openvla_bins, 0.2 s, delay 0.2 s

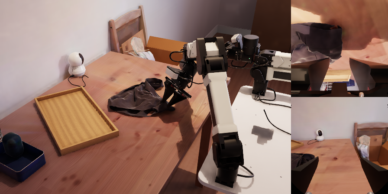R 302 -214 1426, -88 -19 43, 47 -42 78, 88. L 88 22 1267, -57 81 15, 45 45 -77, 40. Camera 717, 1 -86 -52

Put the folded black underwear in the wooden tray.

128 128 128 128 128 128 255 112 116 124 128 155 146 133
